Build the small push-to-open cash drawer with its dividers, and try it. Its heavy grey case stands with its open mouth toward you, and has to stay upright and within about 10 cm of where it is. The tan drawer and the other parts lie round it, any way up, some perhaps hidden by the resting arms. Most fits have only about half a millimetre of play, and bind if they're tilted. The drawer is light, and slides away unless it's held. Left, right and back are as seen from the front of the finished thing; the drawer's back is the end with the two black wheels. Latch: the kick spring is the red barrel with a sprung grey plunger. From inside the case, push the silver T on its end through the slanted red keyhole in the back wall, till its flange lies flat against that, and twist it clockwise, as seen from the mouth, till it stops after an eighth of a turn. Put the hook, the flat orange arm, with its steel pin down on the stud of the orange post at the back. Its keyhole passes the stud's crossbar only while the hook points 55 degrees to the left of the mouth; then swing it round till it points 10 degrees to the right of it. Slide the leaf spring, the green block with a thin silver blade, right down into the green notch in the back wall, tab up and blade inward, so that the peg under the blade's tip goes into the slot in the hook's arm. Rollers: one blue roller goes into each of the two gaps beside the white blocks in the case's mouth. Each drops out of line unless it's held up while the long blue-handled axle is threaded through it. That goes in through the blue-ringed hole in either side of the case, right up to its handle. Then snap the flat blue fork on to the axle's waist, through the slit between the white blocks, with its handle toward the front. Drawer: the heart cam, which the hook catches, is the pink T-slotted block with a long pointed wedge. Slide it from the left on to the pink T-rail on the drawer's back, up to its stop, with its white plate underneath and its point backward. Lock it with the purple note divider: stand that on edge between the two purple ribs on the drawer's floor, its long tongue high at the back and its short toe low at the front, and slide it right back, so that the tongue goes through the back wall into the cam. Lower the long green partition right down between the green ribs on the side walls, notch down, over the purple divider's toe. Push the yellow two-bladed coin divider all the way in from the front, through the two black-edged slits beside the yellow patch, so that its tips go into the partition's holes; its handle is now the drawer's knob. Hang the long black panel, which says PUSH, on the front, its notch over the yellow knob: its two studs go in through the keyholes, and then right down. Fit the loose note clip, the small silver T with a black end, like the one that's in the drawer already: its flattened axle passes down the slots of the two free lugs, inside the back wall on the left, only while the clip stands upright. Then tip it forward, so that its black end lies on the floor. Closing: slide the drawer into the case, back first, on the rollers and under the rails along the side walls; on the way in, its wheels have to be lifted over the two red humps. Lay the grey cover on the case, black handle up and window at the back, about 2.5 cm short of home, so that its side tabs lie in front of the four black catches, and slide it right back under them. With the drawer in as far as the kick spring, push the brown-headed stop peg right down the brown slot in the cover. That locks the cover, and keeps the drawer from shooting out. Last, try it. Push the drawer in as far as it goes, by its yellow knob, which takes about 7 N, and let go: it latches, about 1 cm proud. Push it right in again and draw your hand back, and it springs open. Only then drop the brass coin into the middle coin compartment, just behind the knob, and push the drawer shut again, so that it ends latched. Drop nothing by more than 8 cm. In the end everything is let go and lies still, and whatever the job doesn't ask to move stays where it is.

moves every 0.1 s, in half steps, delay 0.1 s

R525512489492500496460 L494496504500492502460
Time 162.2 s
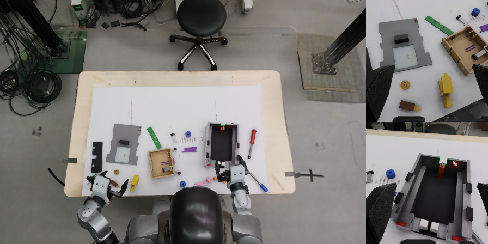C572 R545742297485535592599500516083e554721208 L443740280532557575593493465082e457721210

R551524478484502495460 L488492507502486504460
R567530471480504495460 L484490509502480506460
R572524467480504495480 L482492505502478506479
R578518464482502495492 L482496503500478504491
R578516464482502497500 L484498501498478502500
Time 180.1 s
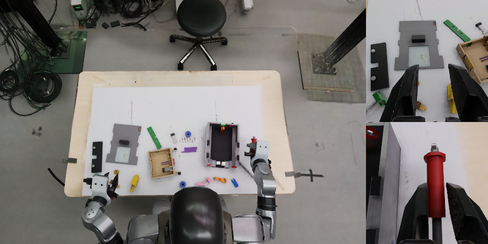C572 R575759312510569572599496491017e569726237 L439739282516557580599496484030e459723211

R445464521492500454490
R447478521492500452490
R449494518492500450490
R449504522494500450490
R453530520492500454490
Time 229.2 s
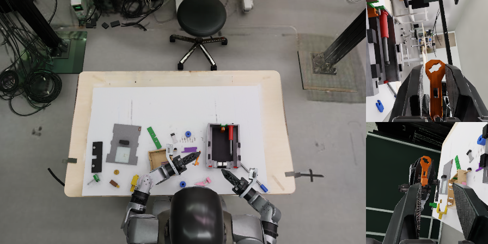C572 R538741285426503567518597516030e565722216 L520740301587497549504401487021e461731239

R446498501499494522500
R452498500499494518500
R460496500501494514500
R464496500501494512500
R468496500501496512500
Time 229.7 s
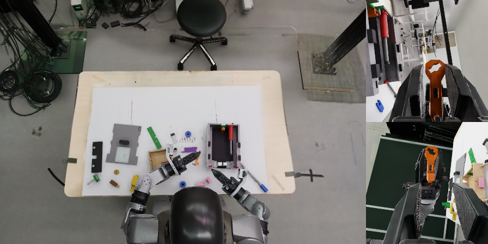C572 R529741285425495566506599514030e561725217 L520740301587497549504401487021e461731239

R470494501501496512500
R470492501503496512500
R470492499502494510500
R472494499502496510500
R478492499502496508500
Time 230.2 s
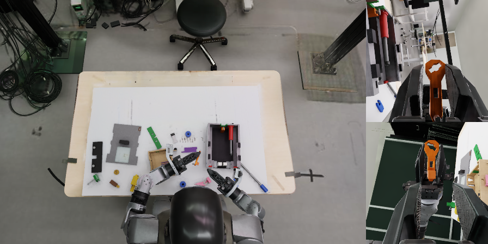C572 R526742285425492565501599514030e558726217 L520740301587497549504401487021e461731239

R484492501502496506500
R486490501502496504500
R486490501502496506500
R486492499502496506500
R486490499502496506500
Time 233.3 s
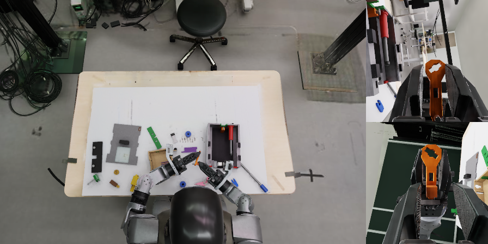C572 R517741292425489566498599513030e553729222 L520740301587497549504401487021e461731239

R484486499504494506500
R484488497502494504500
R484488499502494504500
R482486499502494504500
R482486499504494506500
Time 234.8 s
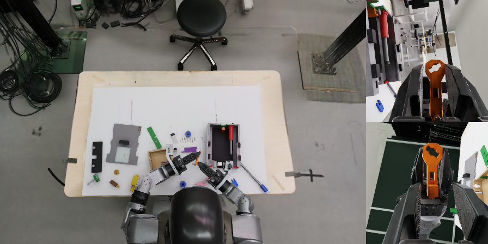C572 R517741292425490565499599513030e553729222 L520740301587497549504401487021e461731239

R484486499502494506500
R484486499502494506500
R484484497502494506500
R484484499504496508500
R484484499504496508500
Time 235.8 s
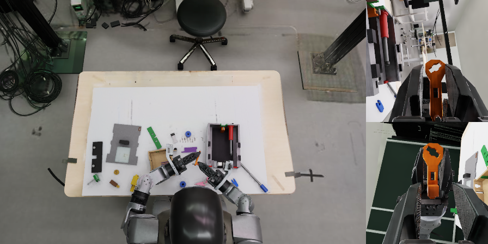C572 R517741292425490565499599513030e553729222 L520740301587497549504401487021e461731239

R484486499504496506500
R484486497504494506469
R484486497502494506469
R484486499502496506483
R484488499502496506490
R484488499502496506490
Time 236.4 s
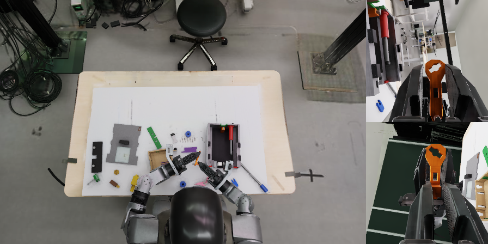C572 R517740292425489565498599514010e553729222 L520740301587498549504401487021e461731239

R484488497502494504490
R484488497502494504490
R484488499502496506490
R484488499502496506490
R484488499502496506490
R484490497502494504490
R484490497502494504490
R484488499502496506490
R484488497502496506490
R484488497502496506490
R484490497502494504490
R484490499502494504490
R484488499502494506490
R484488499502494506490
R484488499502496506490 L500500500500500498514
R484488499502496504490 L500500500500500498509
R484488499502496504490 L500500500500500500506
R484488497502494506490
R484486497504494506490
R484486497504496506490
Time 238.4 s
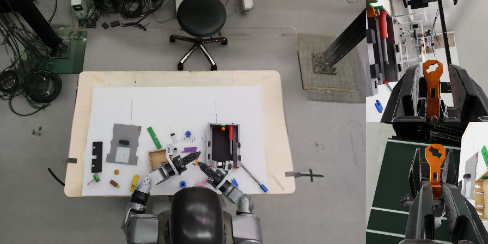C572 R517741292425490565499599514010e553729222 L520740301587497549503401487029e461731239

R484486499502496506490
R484488499502496506490
R484486499502494506490 L494502496
R484484499504494506490 L490502494
R484484499504494506490 L488500493
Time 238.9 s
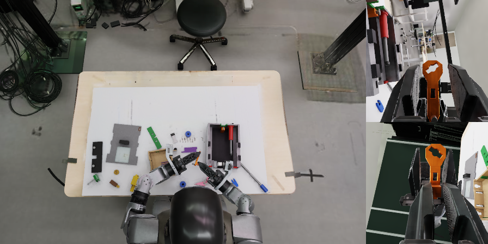C572 R517741292425490565499599513010e553729222 L519740301587497549504401487029e460731239

R484484499504496506490 L488500493
R484484499504496506490 L486498493
R484484499504496506490 L488500495
R484484499504496506490 L492500496
R484486499504496506490 L496500498
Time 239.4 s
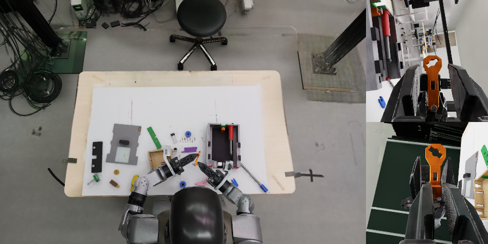C572 R517741292425490565499599513010e553729222 L517740300588498548505401487029e459731237

R488488499502496506490 L496500498
R492490500 L496500498
R494492500 L496502498
R494492500
R494492500
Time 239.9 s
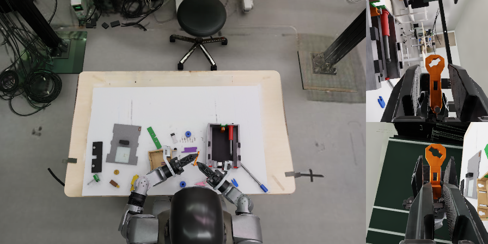C572 R516740291425489565497599514010e552729222 L517740300588497548504401487029e459730237

R494492500
R494492500 L496502500
R494492500
R494494500
R496496500
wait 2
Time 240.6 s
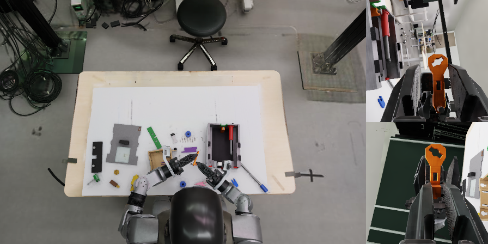C572 R515739291424488564496599514010e552729223 L517740300587497549504401487029e458730237

hold
R501502530497502488490 L490500506504500506500
R507504560493506476490 L481498515511500512500
R511504566491508474490 L479498517513500511500
R517508567489512475490 L492500532519498517500
R518514573487512471490 L504502548523498521500
R517512565489512475490 L508502548521498521500
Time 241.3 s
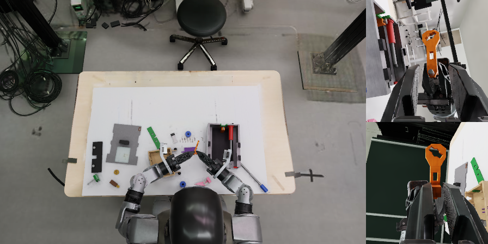C572 R516740304426503567513599510010e552731231 L514740304587500549512403479029e457729240

R521520563485514475490 L510512538521498523500
R525524567483516473490 L512516533525496527500
R523522557485514477490 L511512527523498521500
R527522559485516477490 L511514525525498523500
R531524567481518473490 L513520525529498527500
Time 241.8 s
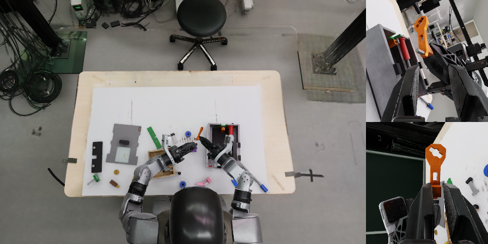C572 R520743317435524572533594498010e550731242 L516742311586506550528411464029e459729246

R527518555485516479490 L511514520525498523500
R530524551483518477490 L513520515525498525500
R537526558481520471490 L515524511529498529500
R541522568476524467490 L518532507536498532500
R545526564472524467490 L518536499538498534500
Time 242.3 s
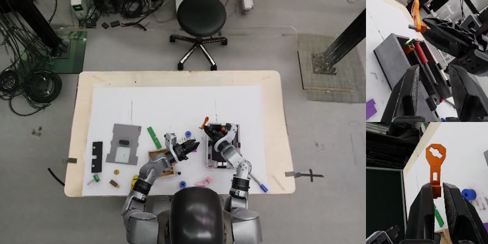C572 R525746330450544575548586482010e549729252 L518748314584513553544425450029e461730248

R549528556470526467490 L519546483538498534500
R544524548471524469490 L519554469538500536500
R546522540469526469490 L513534477527500525500
R542516534469526469490 L510510490517502513500
R539514524469526469490 L506498498508502504500
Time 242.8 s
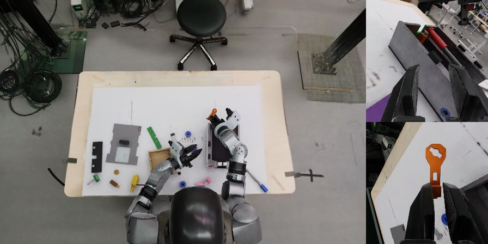C572 R533751341475568569560567456010e547724265 L521757311580518558558449436029e464731244

R535512516469524471490 L506498500
R528508507467522472490 L504498500
R526504501467522472490 L506498500
R521502489465522472490 L506496500
R519500481465520474490 L506498500
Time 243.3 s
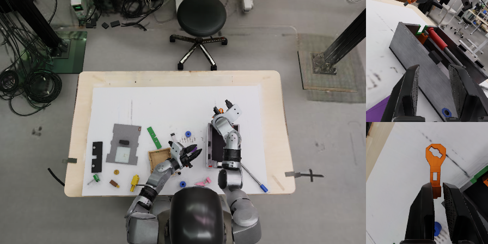C572 R538754343500586551561541432010e543716274 L521757311579518558558450436029e464731244

R513496471465518474490 L506496500
R510494463465518472490 L506496500
R506498458471516473490 L506496500
R506500462479512477490 L506496500
R508498468485510481490 L506496500
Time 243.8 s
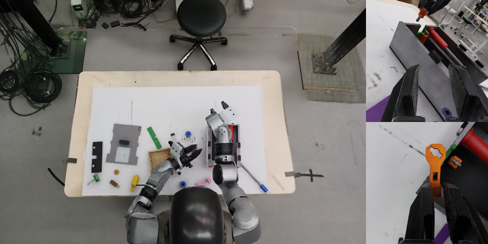C572 R539756334519595524556510418010e538712277 L521757311579518558558450436029e464731244

R509494476489508482490 L506496500
R508492490495504486490 L506496500
R506496500500502490490 L504496500
R508502506502500492490 L504496500
R506506506502500492490 L502496500
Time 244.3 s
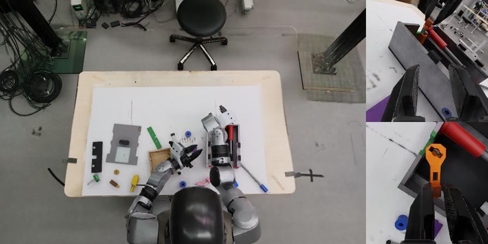C572 R539758329526595516552500415010e536713276 L521757310580518558558451435029e464732244

R506504506502500492490 L502496502
R508504506502500492490 L502496502
R506502506504500492490
R506502508504500492490e488494501
R508498508504500494490
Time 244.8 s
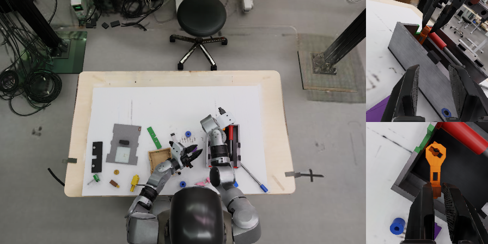C572 R539761328527595515552499415010e536713276 L521757310580518558558451435029e464731244

R508494508502498494490
R509488512504498494490
R507486512504498494490
R505484512504498494490
R505484514506498494490
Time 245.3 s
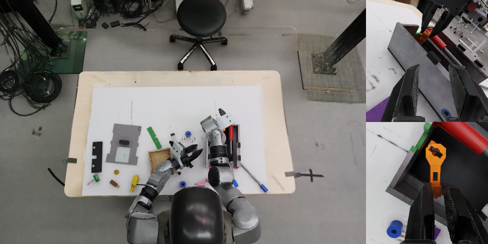C572 R539762327527595514552498414010e535713275 L521757310580518558558451435029e464731244

R505484514506498494490
R505484514506498494490
R505484512504498494490
R505484512504498494490
R504488510504498496490
R504490508
R504490508
R504492508
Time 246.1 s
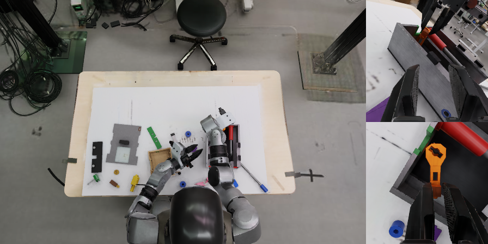C572 R539761328527595515552499415010e535713275 L521757310580518558558451435029e464731244

R502494506
R504494506
R504492506
R504492506
R504492506
R504492506
R504492506
R504492506
R504492506
R504496504
R506500502502496496490
R506504500502494496490
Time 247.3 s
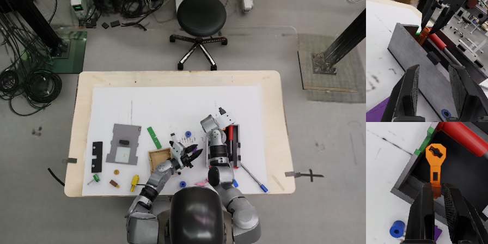C572 R539761328527595515552499415010e535713275 L521757310580518558558451435029e464731244

R506504500502492496490
R504500502502494496490
R502496504
R502496504
R502496502
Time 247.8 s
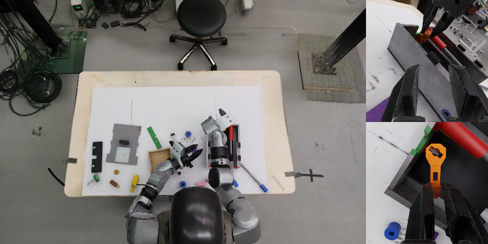C572 R540763327527595516554498416010e535714274 L521757310580518558558451435029e464731244

R502496504
R502496504
R502496504
R502496504
R502496504
R502496504
R502496504
R502496504
R502496504
R502496504
R502496502
R502496502
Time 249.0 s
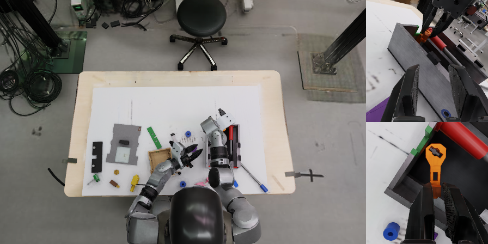C572 R540763327528595516555498417010e535714275 L521757310580518558558451435029e464731244

R502496504
R500496504504500496490
R500496504
R502496504
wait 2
R500500500
R500504498
hold
R500504498
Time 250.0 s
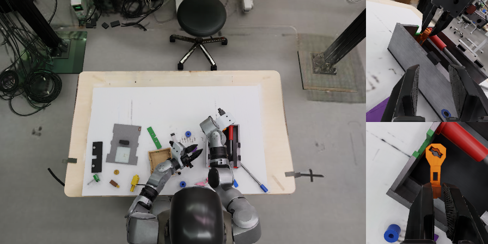C572 R540762328530594517555498417010e535714274 L521757310580518558558451435029e464731244

hold
R498502498
R498502500
R500504500
hold
R504500502
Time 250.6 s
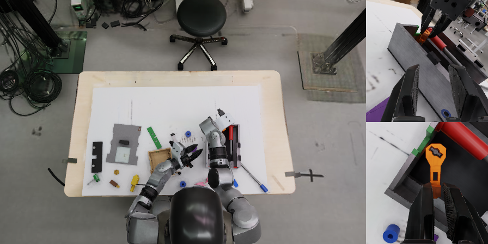C572 R540763328530594517555498417010e535714274 L521757310580518558558451435029e464731244

R502500500
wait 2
R500502500
Re490494502
Re490494502
R502502498
R500500500
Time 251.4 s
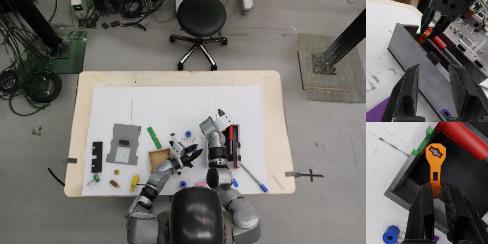C572 R540764328530594517555498416010e534714274 L521757310580518558558451435029e464731244

hold
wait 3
R500502502
R498506502
R500510500
R500512500
